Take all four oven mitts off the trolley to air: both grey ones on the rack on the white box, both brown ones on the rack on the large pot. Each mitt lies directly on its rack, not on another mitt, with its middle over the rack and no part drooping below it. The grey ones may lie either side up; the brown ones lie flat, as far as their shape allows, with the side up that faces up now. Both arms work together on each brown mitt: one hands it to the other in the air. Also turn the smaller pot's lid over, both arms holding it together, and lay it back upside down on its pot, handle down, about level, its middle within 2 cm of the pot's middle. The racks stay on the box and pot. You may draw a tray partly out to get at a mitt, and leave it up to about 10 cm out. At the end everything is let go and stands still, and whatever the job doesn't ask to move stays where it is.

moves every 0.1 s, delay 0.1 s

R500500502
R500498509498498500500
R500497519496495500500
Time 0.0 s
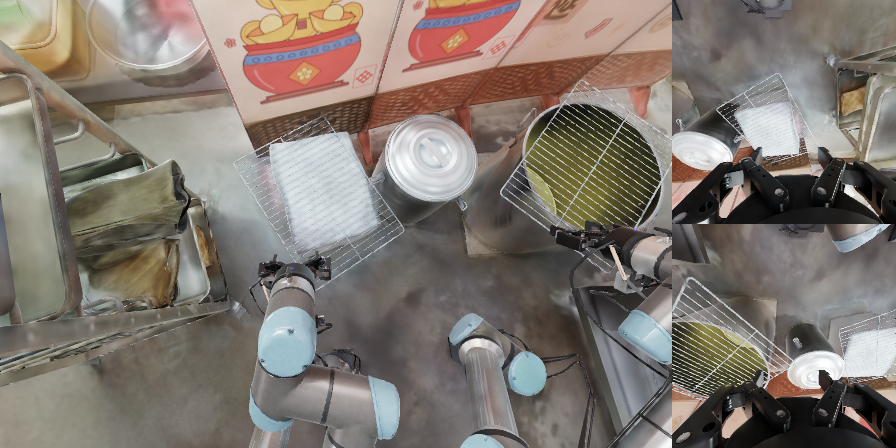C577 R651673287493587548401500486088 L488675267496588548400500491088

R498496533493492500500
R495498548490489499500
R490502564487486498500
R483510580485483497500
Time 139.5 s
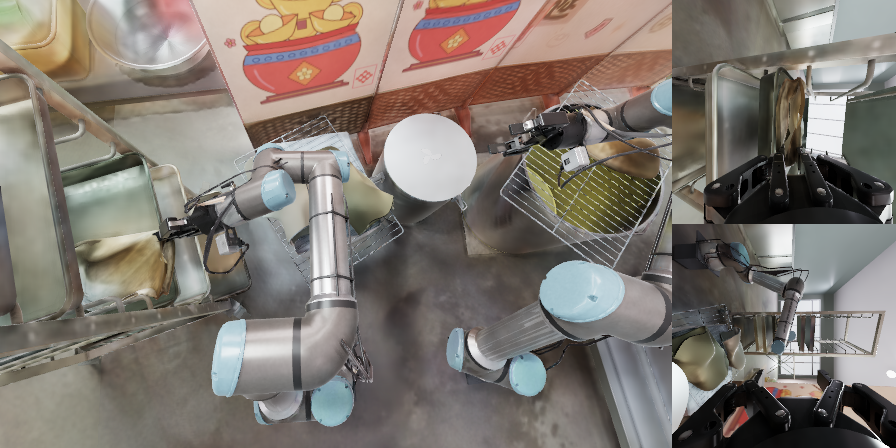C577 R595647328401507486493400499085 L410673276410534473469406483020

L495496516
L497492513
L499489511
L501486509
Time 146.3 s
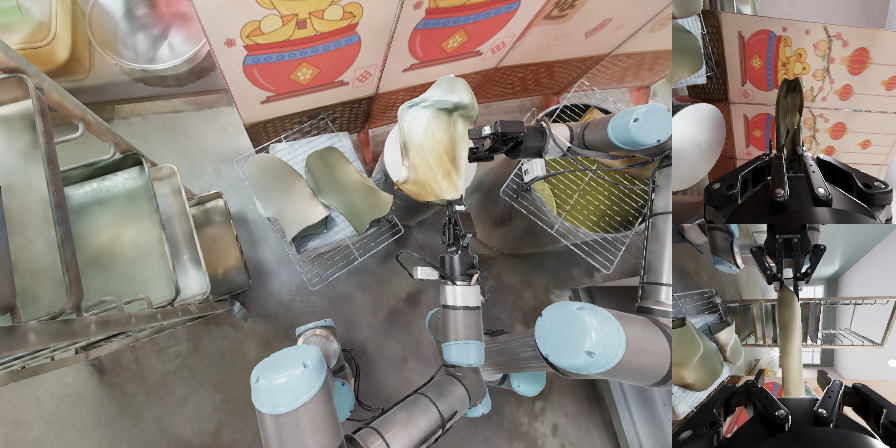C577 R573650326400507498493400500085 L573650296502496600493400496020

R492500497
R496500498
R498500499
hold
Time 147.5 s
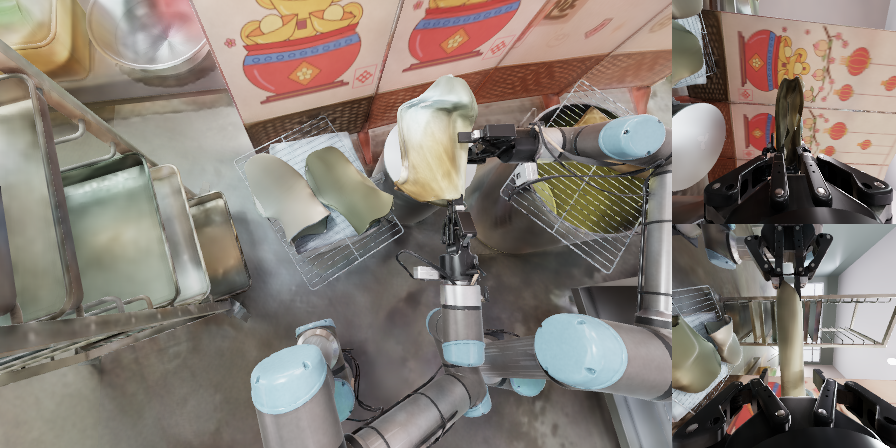C577 R570650325400507499493400500060 L573650296502496600493400496020

R500500501500500500460
R500500501500500500460
R500500501500500500460
R500500500500500500463
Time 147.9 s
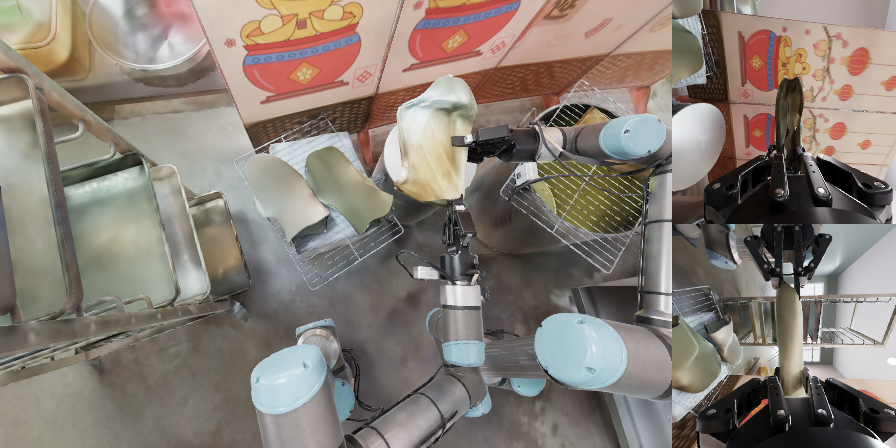C577 R571650326400507499493400500033 L573650296502496600493400496020

R500500500500500500471
R500500500500500501471
R500500500500500501471
hold
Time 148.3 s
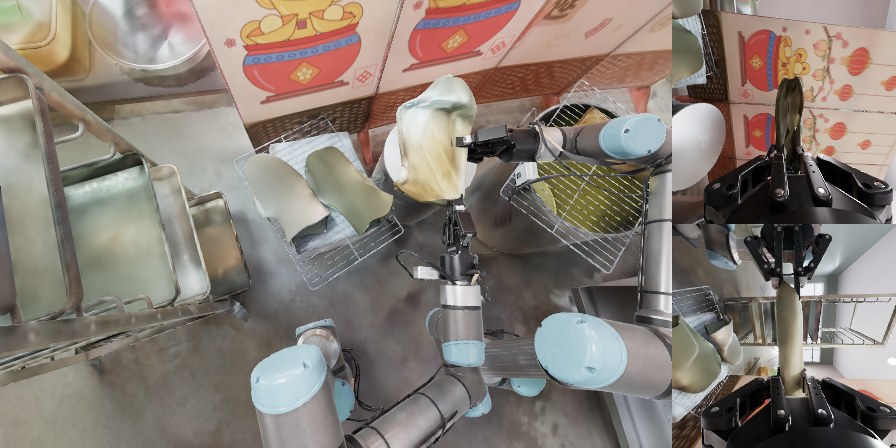C577 R571650326400507499493400500029 L573650296502496600493400496020

hold
hold
hold
hold
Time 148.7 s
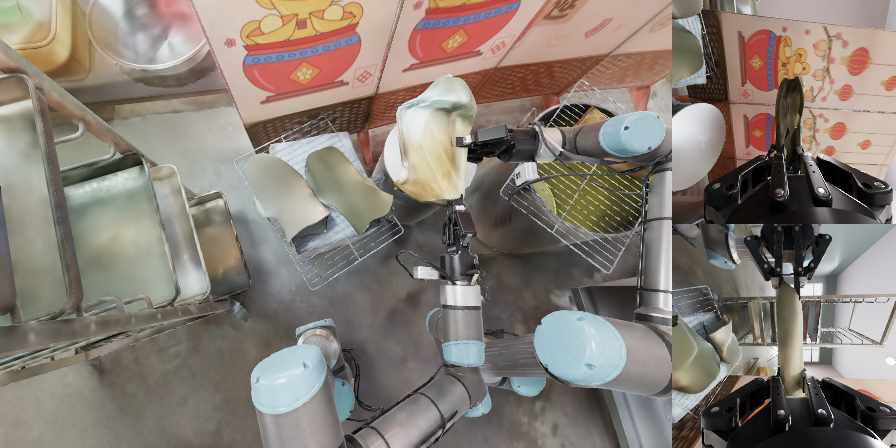C577 R571650326400507499493400500029 L573650296502496600493400496020

hold
hold
hold
L500500500500500500540
L500500500500500500540
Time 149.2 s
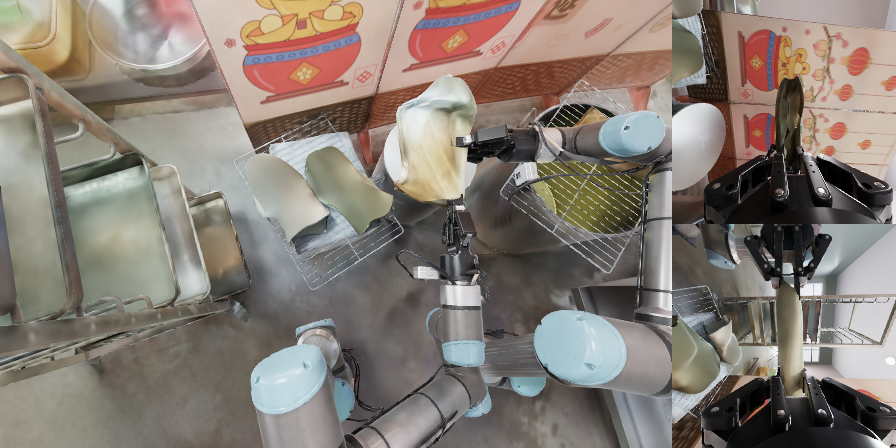C577 R571650326400507499493400500029 L573650296502496600493400496020

L500500500500500500540
L500500500500500500540
L500500500500500500540
L500500500500500500540
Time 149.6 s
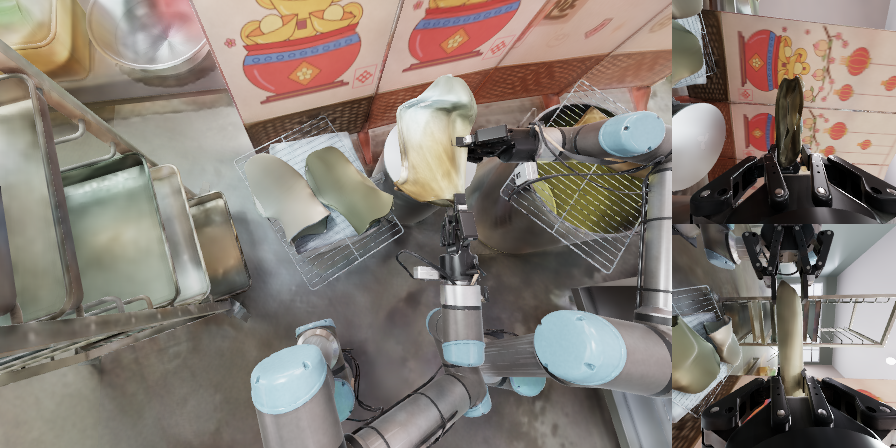C577 R571650326400507499493400500029 L573650296502496600493400496058

L500500500500500500530
L500500500500500500528
L500500500500500500519
L500500500500500500506
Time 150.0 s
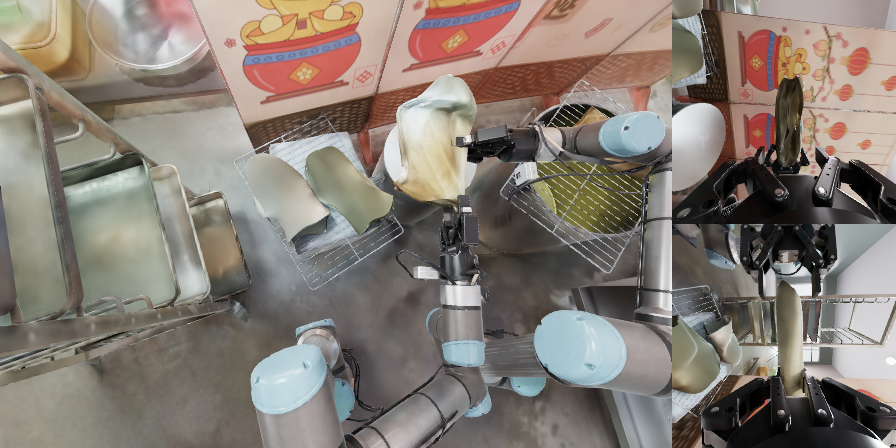C577 R571650326400507499493400500029 L573650296502496600493400496087

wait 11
L485499503500499500500
L447498510500496500500
L395499514501493501500
L347502509502490501500
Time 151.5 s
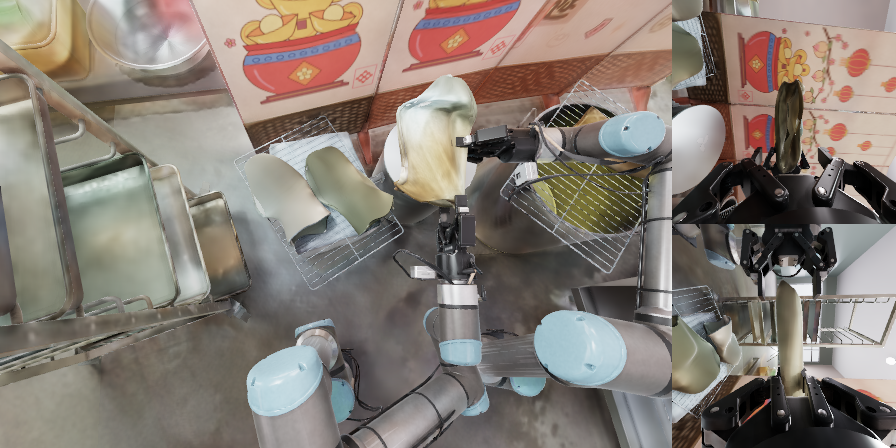C577 R571650326400507499493400500029 L569650297501496600493400496088

L366503505502491501500
L352508492502490501500
L393508489501493501500
L392511481501492501500
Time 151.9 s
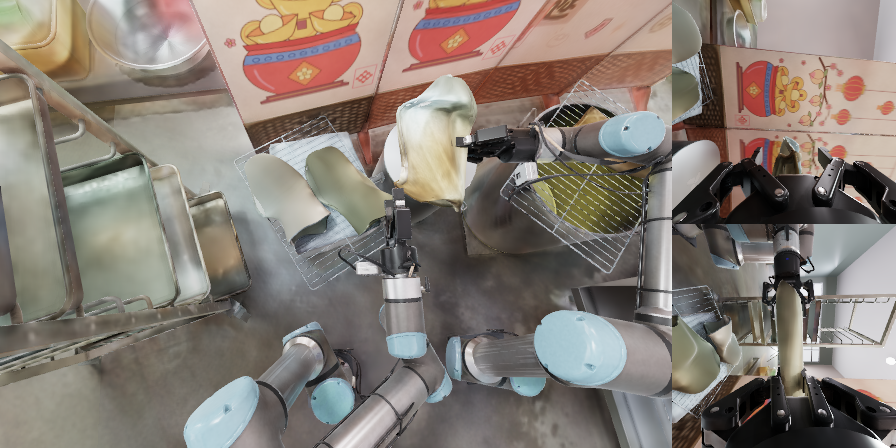C577 R571650326400507499493400500029 L536650299493495600494400494088

L410511479501494501500
L434509483501495501500
L457506488501497501500
L477504493
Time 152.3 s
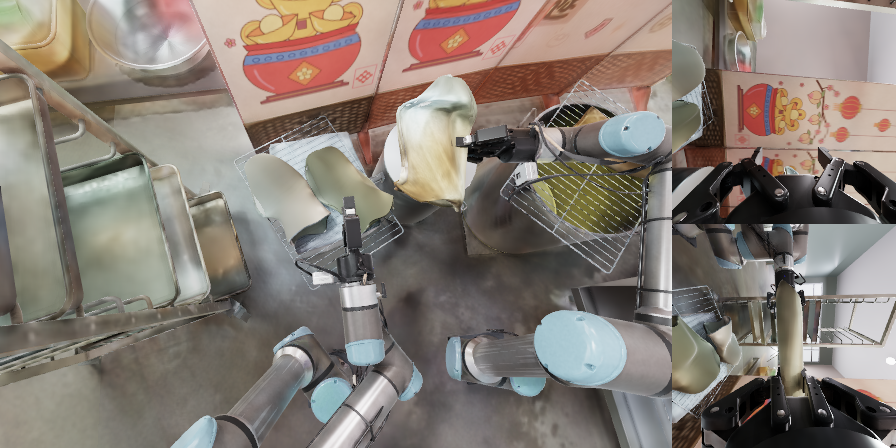C577 R571650326400507499493400500029 L514652295488494599496400493088

L489502496
L495501498
L497500499
hold
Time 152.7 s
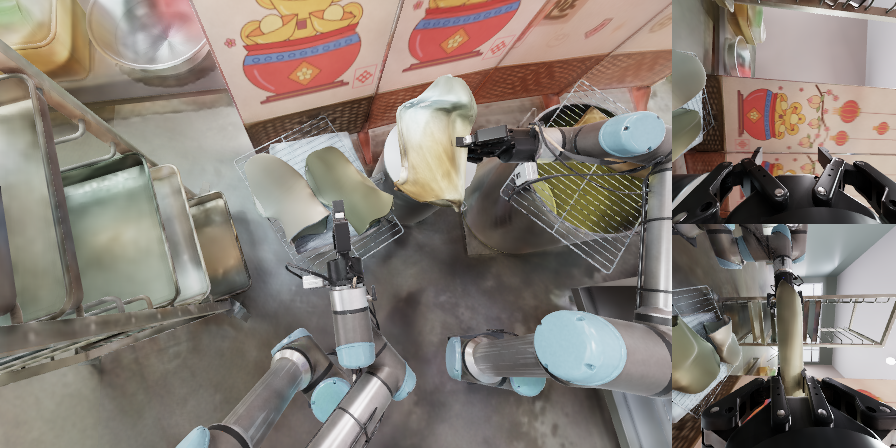C577 R571650326400507499493400500029 L510653294487493599496400493088

hold
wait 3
R501500502500501500490
R505498506500504501490
R511495513499510503490
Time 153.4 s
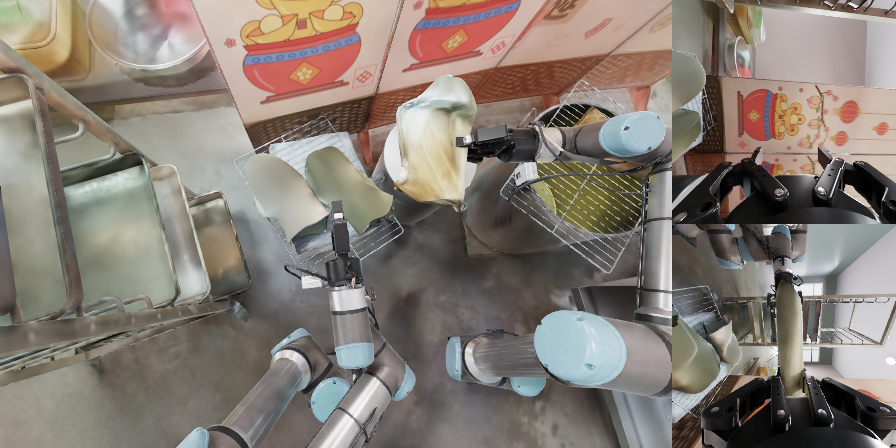C577 R571650326400507499493400500029 L509653294487493599496400493088

R520493521498517505490
R530491529496524507490
R542491537495531508490
R556492543494537509490
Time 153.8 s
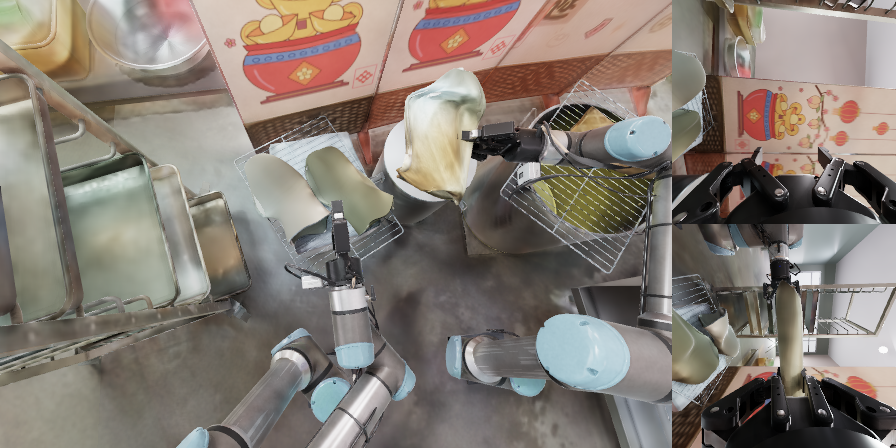C577 R575649330401503511497400502029 L509653294487493599496400493088

R571496548493543510490
R587501549492548510490
R603509546492553510490
R618517540491557509490
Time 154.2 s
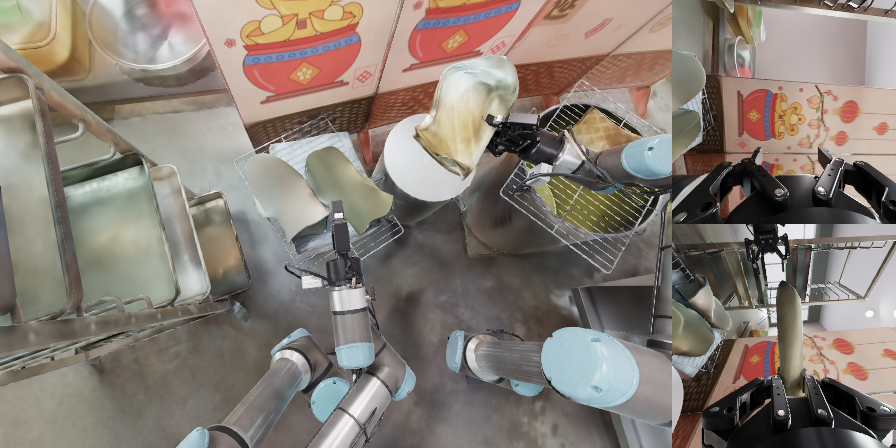C577 R590647341410497544507400507029 L510653294487493599496400493088

R632527531490559507490
R605524519491546505490
R613532508490547504490
R619540496489548503490
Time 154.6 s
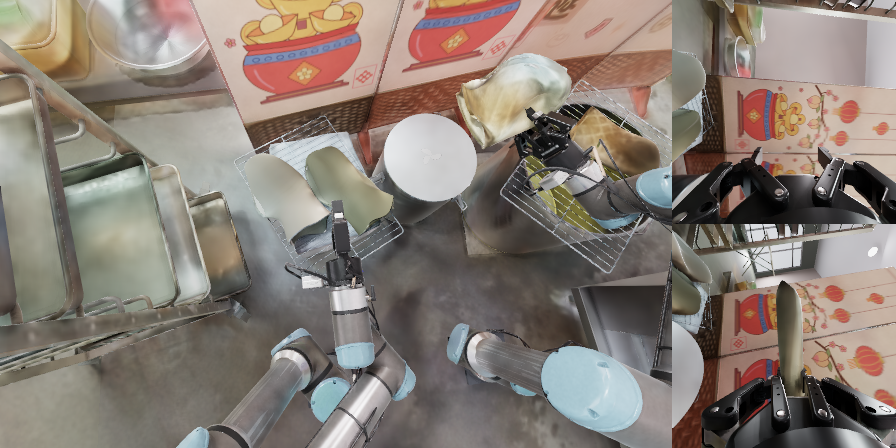C577 R618652350439496579517402509029 L510653294487493599496400493088

R631550483487552502490
R606542482490542502490
R609548470489543501490
R609552458488543500490
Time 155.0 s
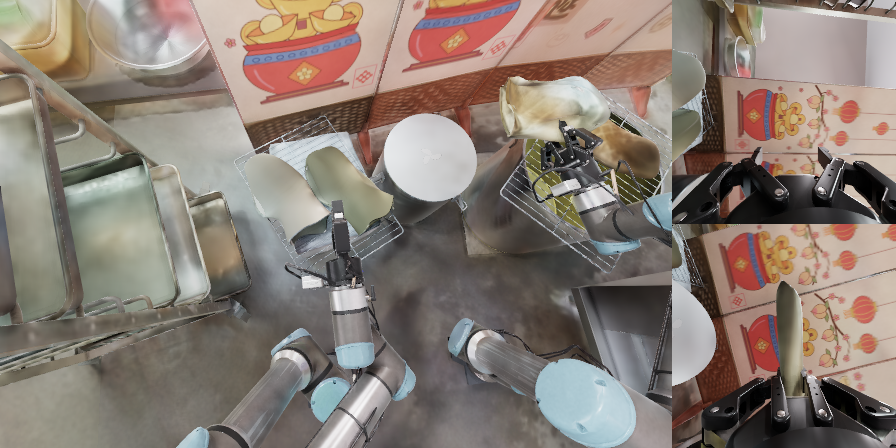C577 R649663348478504597524403510029 L510653294487493599496400493088

R612558445486545500490
R588547452488536500490
R583549445488535499490
R576548440488533499490
